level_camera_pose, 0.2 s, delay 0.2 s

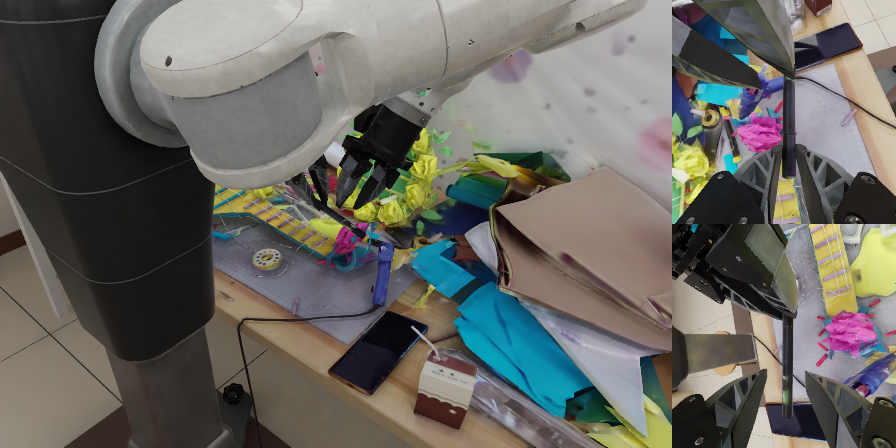R 26 406 703, -50 85 -15, 69 50 53, 35. L -32 430 752, 37 90 -23, -78 17 -60, 12. Camera 579, 0 54 84, 100 0 0
R506601426450585485569550553035 L492607438537590477422517440012

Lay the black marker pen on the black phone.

R505605425450585485569550553035 L492607438537590477422517440000
